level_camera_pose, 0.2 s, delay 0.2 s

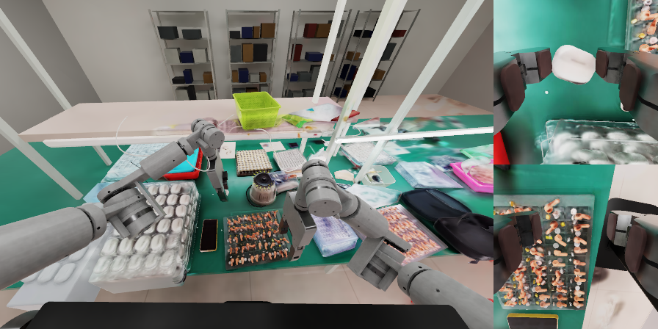R 177 731 307, 0 100 0, 13 0 -99, 101. L -125 726 583, 11 99 10, 6 9 -99, 65. Base. Camera 818, 0 65 76, 100 0 0
R544683327500600500513500401101 L469682396511599510506509401065 B500500500

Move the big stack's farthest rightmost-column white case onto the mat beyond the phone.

L469697396514599508506507400065
